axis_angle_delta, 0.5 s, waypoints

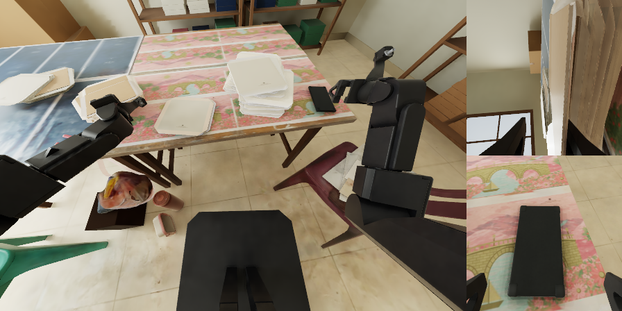R 635 -385 99, 82 -5 -56, -6 -100 0, 99. L 640 478 81, 81 57 -12, -11 -6 -99, 31. Base. Camera 218 24 405, 48 0 -88, -2 -100 -1

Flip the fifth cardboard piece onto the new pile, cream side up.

right position: 0.0 0.0 0.0; rotation: -0.03 0.91 0.41 0.1; gripper: 10.0
left position: 0.4 0.1 0.1; rotation: -0.72 -0.42 0.55 0.9; gripper: 0.0
base: 0.0 0.0 0.0
